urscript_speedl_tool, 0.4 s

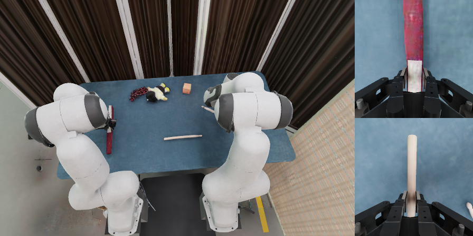R 268 1049 665, -1 100 -2, -49 -2 -87, 14. L -431 1087 586, 1 100 0, -100 1 -9, 28. Camera 1135, 0 86 52, 100 1 0

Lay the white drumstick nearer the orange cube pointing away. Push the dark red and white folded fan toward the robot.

speedl(in_tool([0.051, -0.014, 0.002, -0.01, 0.00, 0.72]), a=5) # right
rq_move(254) # right
speedl(in_tool([0.001, 0.000, 0.020, 0.01, 0.00, 0.00]), a=5) # left
rq_move(255) # left
